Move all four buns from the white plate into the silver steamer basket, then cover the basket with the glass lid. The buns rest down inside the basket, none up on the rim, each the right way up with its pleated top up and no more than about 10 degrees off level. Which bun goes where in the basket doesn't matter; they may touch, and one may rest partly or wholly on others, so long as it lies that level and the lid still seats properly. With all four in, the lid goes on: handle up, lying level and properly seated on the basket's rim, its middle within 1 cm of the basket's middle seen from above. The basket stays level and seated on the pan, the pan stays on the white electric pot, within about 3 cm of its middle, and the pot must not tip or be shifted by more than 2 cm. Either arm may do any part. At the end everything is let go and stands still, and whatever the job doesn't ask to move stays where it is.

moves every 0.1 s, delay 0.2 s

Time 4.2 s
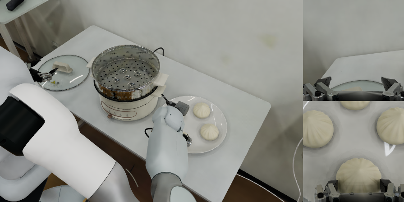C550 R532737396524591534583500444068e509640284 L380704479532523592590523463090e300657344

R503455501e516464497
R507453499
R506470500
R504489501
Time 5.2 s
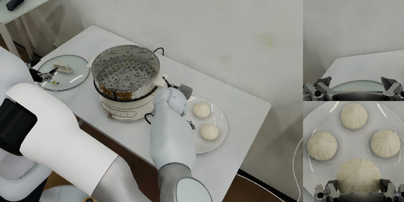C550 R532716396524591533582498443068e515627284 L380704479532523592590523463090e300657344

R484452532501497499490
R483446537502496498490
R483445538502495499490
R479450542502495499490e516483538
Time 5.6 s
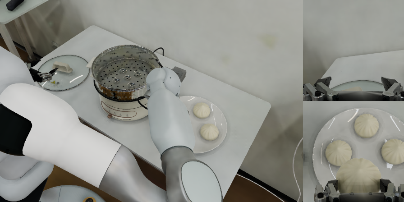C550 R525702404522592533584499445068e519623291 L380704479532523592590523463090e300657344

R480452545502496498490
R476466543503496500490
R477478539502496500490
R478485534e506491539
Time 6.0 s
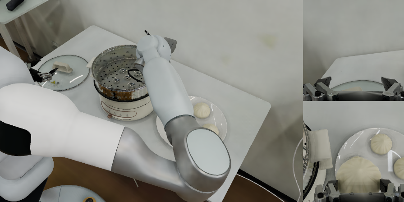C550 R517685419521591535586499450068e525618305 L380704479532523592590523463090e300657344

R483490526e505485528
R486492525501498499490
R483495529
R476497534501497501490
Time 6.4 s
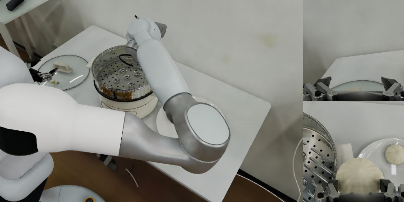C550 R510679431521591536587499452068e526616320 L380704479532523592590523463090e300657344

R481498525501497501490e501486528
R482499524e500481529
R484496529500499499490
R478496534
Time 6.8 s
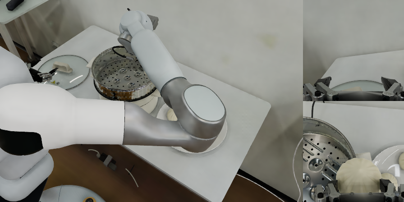C550 R503679440519591537588501453068e526615330 L380704479532523592590523463090e300657344

R482498525500498500490
R481499524e495482528
R481499528500498500490e494477532
R480495534501497499490
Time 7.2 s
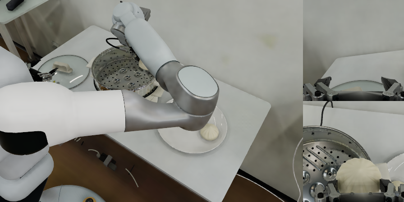C550 R497679450519591537589500454068e524612343 L380704479532523592590523463090e300657344

R484497525
R481501524
R480504528500498500490e487485531
R476505532e484483536
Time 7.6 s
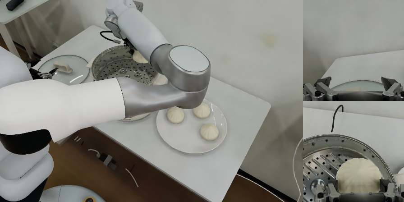C550 R490678460518591538590500456068e521606354 L380704479532523592590523463090e300657344

R485501523
R487513517
R489527514
R488536513499499501490e489510517
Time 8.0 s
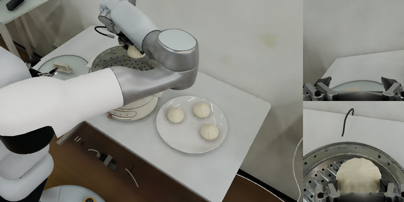C550 R484680470518591538591500458068e517603364 L380704479532523592590523463090e300657344

R490524508e492502512
R496524503
R498531502
R498536499
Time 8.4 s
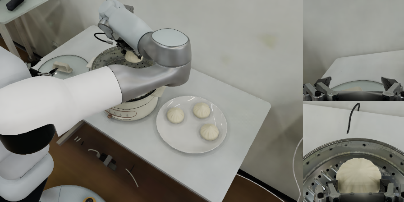C550 R481690474517591538591501458068e514606369 L380704479532523592590523463090e300657344

R498530498
R498524499
R498515499500500500523
R497507499500499500523
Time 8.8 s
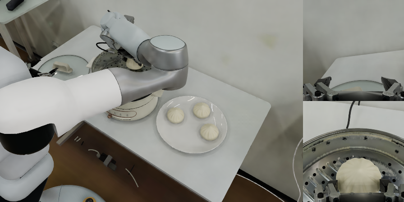C550 R481701475517591538591500458068e512611370 L380704479532523592590523463090e300657344

R498501501500499500518
R498501500500500500505
hold
R498501500
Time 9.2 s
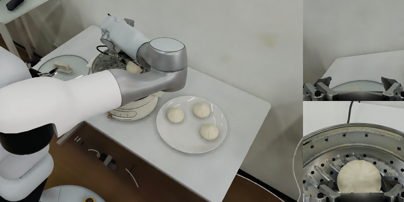C550 R481704474517591538591500459090e512612370 L380704479532523592590523463090e300657344

hold
R499491500
R500480500
R501464502
R503455502
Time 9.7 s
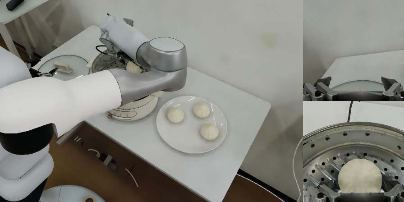C550 R480701474517591538591500459090e512610370 L380704479532523592590523463090e300657344

R503450503
R503450503
R503469503
R503487503
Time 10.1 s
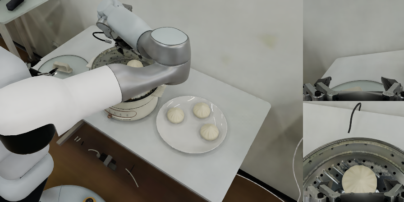C550 R480686474517591537591500459090e513605369 L380704479532523592590523463090e300657344

R502498500
R502499500
R502499500
R502499500
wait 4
R513500492
R526500484500501500500
R523500487
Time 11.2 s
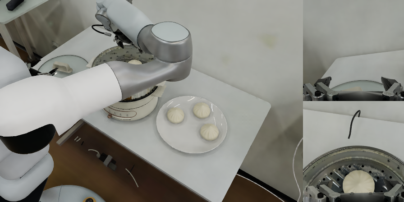C550 R481681474517591538591500459090e515601367 L380704479532523592590523463090e300657344

R523500487
R525500484500501500500
R534500480
R524500486
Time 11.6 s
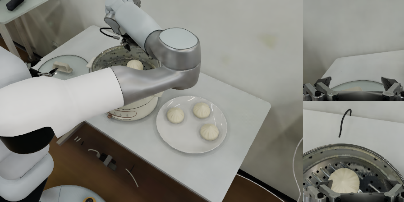C550 R491681468518591538590500457090e519601360 L380704479532523592590523463090e300657344

R524500486500502500500e507490481
R527500484500502500500e508489478
R535499480
R524499486501502500500
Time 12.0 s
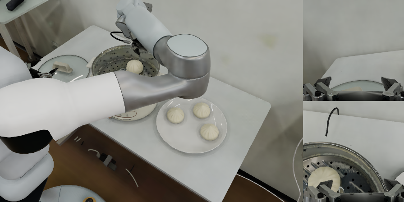C550 R500681462518591537590500456090e522599352 L380704479532523592590523463090e300657344

R524500485
R526500483500502500500e505492479
R534501479500503500500e505490476
R523499487
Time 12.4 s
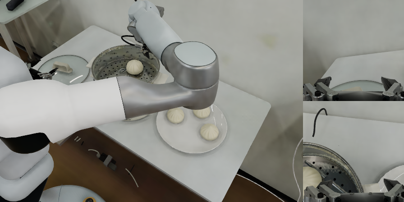C550 R512681455519591537589500454090e525597343 L380704479532523592590523463090e300657344

R524503486500502499500
R526508484
R532511480500502500500
R523510484e501492487
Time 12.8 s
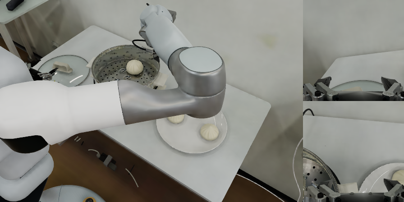C550 R522682450520590537588500453090e527595336 L380704479532523592590523463090e300657344

R520514486499503501500e501491491
R523517487
R528521484500502499500
R518518486
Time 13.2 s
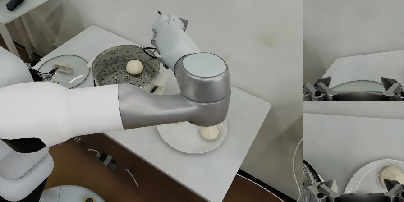C550 R530686445520591537587500451090e527594331 L380704479532523592590523463090e300657344

R514521488500502501500
R516526490500502501500e500499499
R520533485499503500500e500499500
R515521490
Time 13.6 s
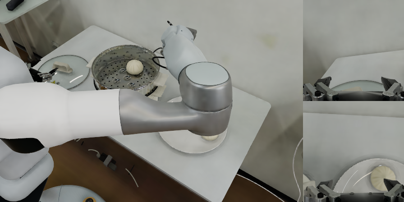C550 R539696439521591536586501448090e528597327 L380704479532523592590523463090e300657344

R512521492
R515527490500502500500
R518532485
R511524490e500501504
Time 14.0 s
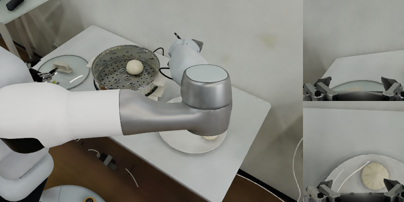C550 R546705436523590536584500446090e528597327 L380704479532523592590523463090e300657344

R510520492e500498505
R509516495500501500500
R509514496
R505514495
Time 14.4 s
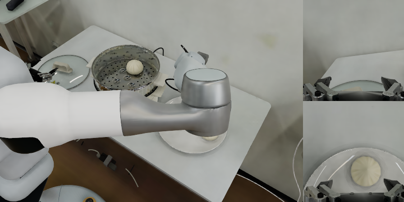C550 R551713432523591535583500445090e528599328 L380704479532523592590523463090e300657344

R504512496
R503510497
R502509498e499496507
R502508499e499495508
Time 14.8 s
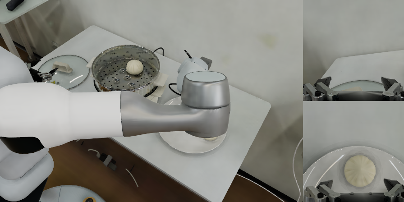C550 R553717431523591535583500444090e528600328 L380704479532523592590523463090e300657344

R503506500500500499500
R503505501
R500505499
R499504499
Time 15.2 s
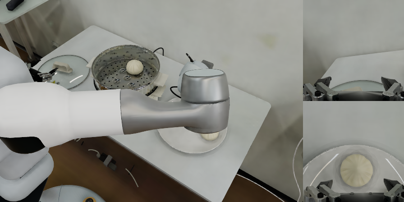C550 R555719430524590535583500444090e528599330 L380704479532523592590523463090e300657344

R498502501
R498502501
R499502501
R498502501
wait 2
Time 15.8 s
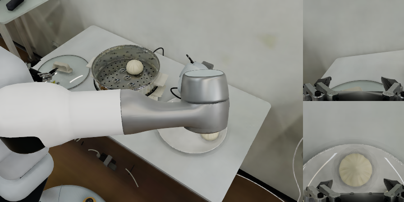C550 R555720430524591535583500444090e528600330 L380704479532523592590523463090e300657344

hold
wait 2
R503510505
R506520509
R508529512
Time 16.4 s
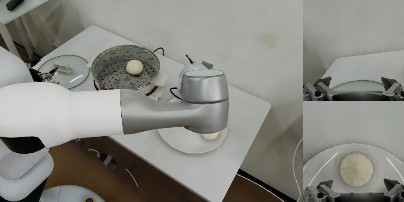C550 R555722431524590535583500444090e527601332 L380704479532523592590523463090e300657344

R508533513
R506529511
R505525510
R506524510
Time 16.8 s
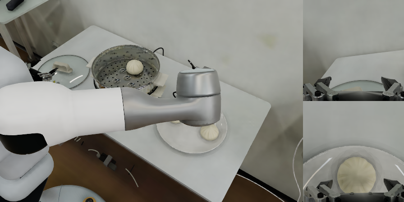C550 R558732435524590535583500444090e526606339 L380704479532523592590523463090e300657344

R503515506499501500470
R500506502499500500470
R500499502500500500478
R501499501500500500492
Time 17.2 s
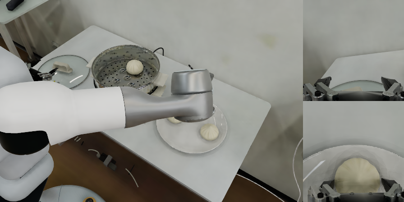C550 R559739437524591534583499444068e524611345 L380704479532523592590523463090e300657344

R500499500500500500493
R500499500500500500493
R500490500
R501480500
R503466501
R504458501
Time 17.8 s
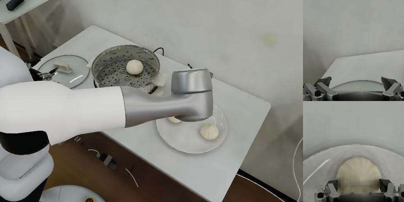C550 R559737437524591534583499444068e524610344 L380704479532523592590523463090e300657344

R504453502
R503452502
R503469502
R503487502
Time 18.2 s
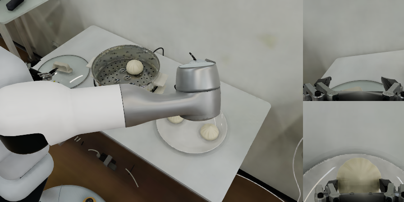C550 R559722437524591533583499444068e526603339 L380704479532523592590523463090e300657344

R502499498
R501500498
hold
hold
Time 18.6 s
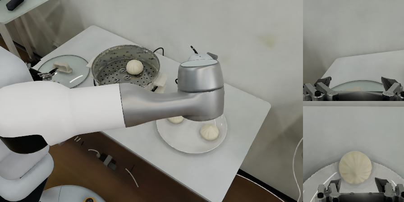C550 R559717438524591534583499444061e527599337 L380704479532523592590523463090e300657344

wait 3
R500504501504500497530
R500508502509500494530
R497516498512500492521
R497519496513500491506
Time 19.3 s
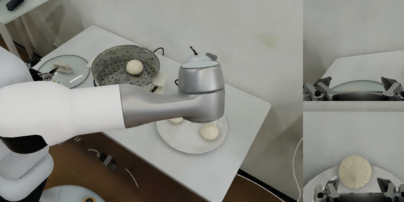C550 R560717439527588539583499444077e527600335 L380704479532523592590523463090e300657344

R495522495513500491500
R496522496514500491500
R499529501513500492500
R504535506511500493500
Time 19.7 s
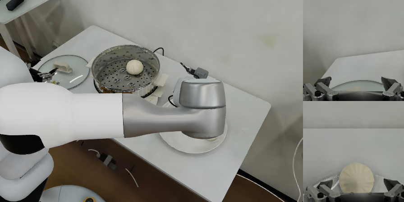C550 R561721441540572557582500443090e527607331 L380704479532523592590523463090e300657344

R507535514505499496500e492537518
R507533520e490532521
R505517515500500500470
R498508507500500500470
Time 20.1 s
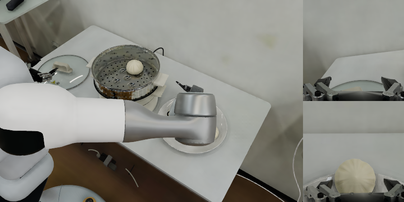C550 R565732445545561566582500443090e525618334 L380704479532523592590523463090e300657344

R496503502500499500478
R497502501500499500492
R498502501500500500492
R498502500500500500492
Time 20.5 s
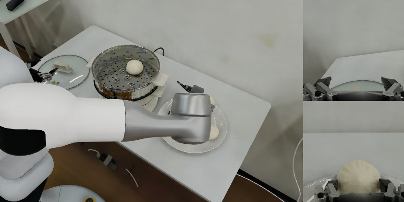C550 R566734447545560566582500443068e524622337 L380704479532523592590523463090e300657344

R498492500
R498482500
R501466501
R505456501
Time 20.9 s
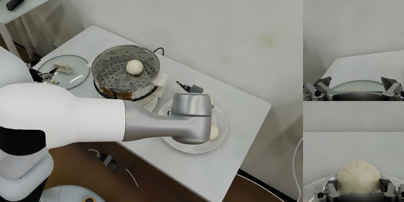C550 R564733447545561565583500444068e524621336 L380704479532523592590523463090e300657344

R506451501
R506451500e505482474
R505468501e503492481
R505485500
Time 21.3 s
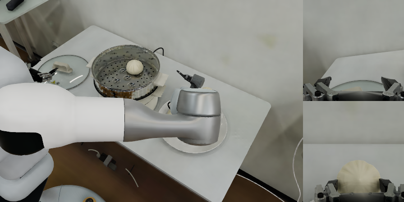C550 R564717447544562565583499444068e527613330 L380704479532523592590523463090e300657344

R503497498
R502498500
R502498500
R502498500
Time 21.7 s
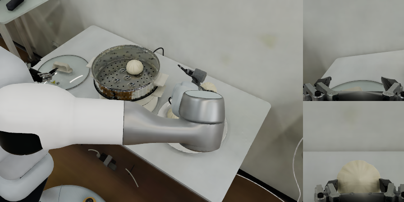C550 R565713447545561566583500444068e527611326 L380704479532523592590523463090e300657344

R502498500
R502498500
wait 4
R489489502498499501490
R479478504496498502490
R467463510496497504490
R462456511495497505490
R459452513495497504490
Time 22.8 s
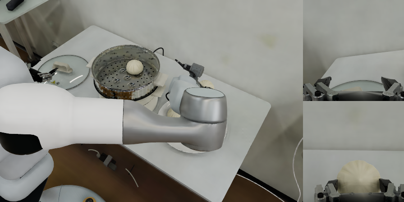C550 R559708447543565563583499445068e528608325 L380704479532523592590523463090e300657344

R459452513495497504490e500488498
R455455513495496504490e500492503
R453459514495496504490
R455471513496496503490
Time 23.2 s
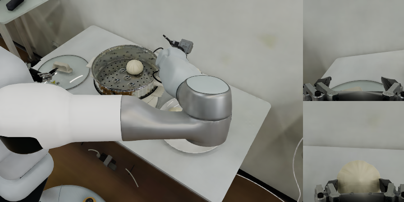C550 R543692450537574557585498448068e528601325 L380704479532523592590523463090e300657344

R458478514497497503490
R461486510496497503490
R473490509498497501490
R472494509499498501490
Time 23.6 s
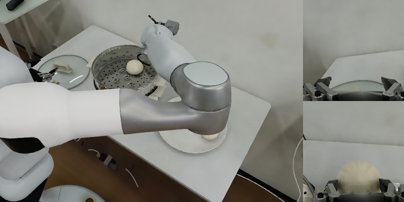C550 R528681453531579553587499450068e528597329 L380704479532523592590523463090e300657344

R466498507497499502490
R458496510497497502490
R469497509499497502490
R470498508499498502490
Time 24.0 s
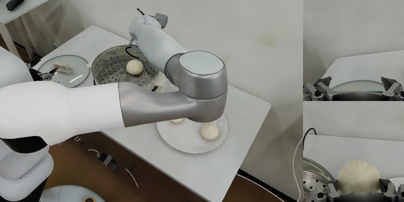C550 R515679456529582550588499452068e526596337 L380704479532523592590523463090e300657344

R466500507497499502490
R457499510497497502490
R469498509498497501490e495505519
R470499508498498501490e495506519
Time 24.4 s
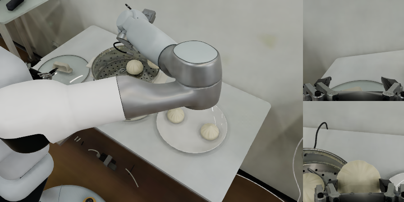C550 R503678458526584547588499453068e525595344 L380704479532523592590523463090e300657344

R465502507497499502490
R457502508497498503490
R469501507498498502490
R470501506498498501490
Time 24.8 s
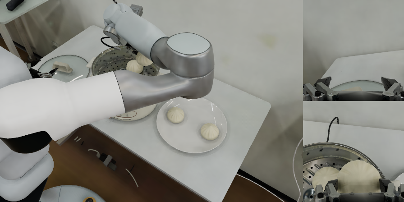C550 R493678460524586545589499454068e523596351 L380704479532523592590523463090e300657344

R466501506497498502490
R458500509497497503490
R470500507
R470504506498498501490
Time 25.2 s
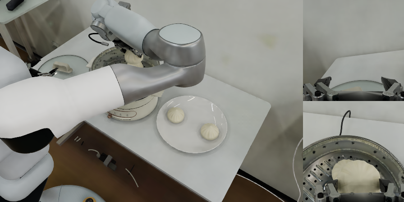C550 R479677463521588542590500456068e518596361 L380704479532523592590523463090e300657344

R466508506497499501490
R459510508497498502490
R470507505498498502490e489508518
R480518503e492514512
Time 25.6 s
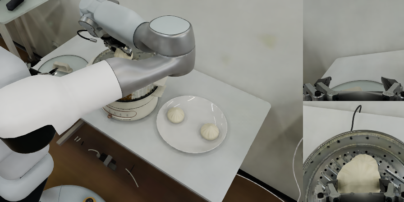C550 R469679465520589540590499457068e514596368 L380704479532523592590523463090e300657344

R484531502499499501490
R482539500497499502490
R487526499
R493526499
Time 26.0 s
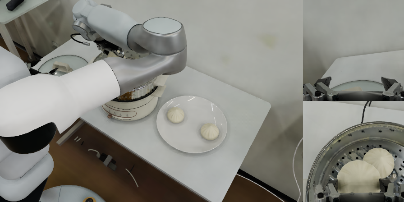C550 R462688467518591539591500458068e510601374 L380704479532523592590523463090e300657344

R496533500
R497537496
R496530496
R496525498
